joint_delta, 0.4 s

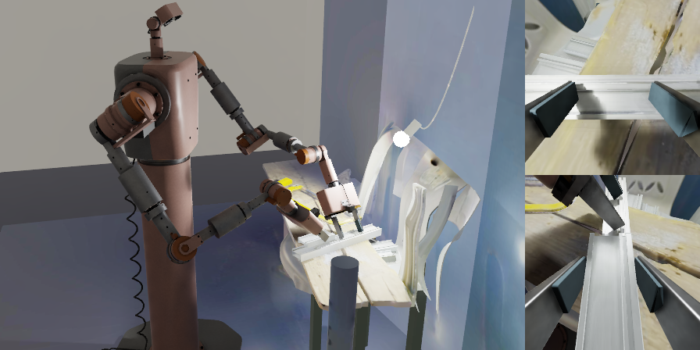R joints 126 -77 -127 -87 34 65 -3, 529 -89 60, 54 45 -71, 65 -76 0, 49. L joints -128 -98 147 -62 -26 54 -2, 634 -10 37, 37 -46 -81, -77 -63 0, 78. Camera 518 -1776 876, -10 93 -34, 99 10 0

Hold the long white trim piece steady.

R497503499511500486497458 L500500500500500500500499
